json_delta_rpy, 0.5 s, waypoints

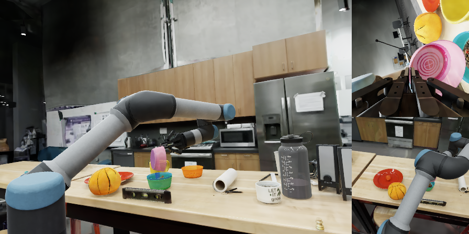R 552 -34 188, -76 63 -16, 0 -24 -97, 3. Camera -287 -539 274, 89 45 5, 46 -89 -8

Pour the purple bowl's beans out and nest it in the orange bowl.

{"arm": {"position": {"x": 39.3, "y": -2.1, "z": 68.1}, "rotation": {"roll": -34.0, "pitch": -18.8, "yaw": -8.9}, "grip": 0.00}}
